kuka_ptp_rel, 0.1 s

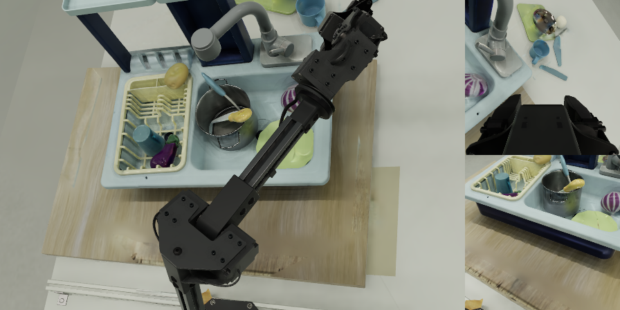R joints -34 21 -20 36 63 -99, 428 -183 203, 66 18 -73, 66 -60 45, 49. Camera -2 -252 814, 35 30 -88, 11 -95 -28

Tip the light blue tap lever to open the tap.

GRIP(50.1)
